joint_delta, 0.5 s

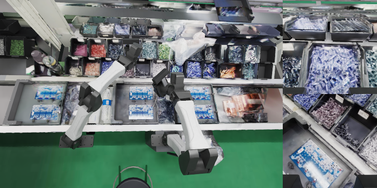R joints 2 71 53 -35 -28 -32, 295 -207 242, 51 49 -71, 69 -72 0, 24. L joints -37 146 135 -27 -33 -23, 558 -50 214, 86 3 -52, 3 -100 0, 15. Camera 36 -67 956, 31 -6 -95, -1 -100 6

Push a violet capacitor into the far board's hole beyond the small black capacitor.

R500500500500500500499 L515554592467513510500
